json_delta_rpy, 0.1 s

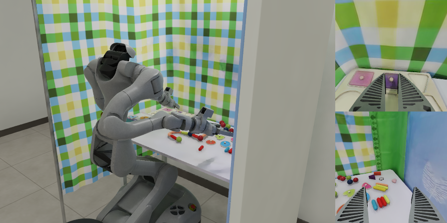R 326 -421 176, 88 -32 -35, -35 -94 -2, 119. L 711 221 58, 83 12 -54, 14 -99 0, 33. Camera -1012 -1138 825, 72 60 -34, 64 -77 0

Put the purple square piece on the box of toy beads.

{"left": {"position": {"x": 6.5, "y": 0.8, "z": -8.1}, "grip": 0.29}}
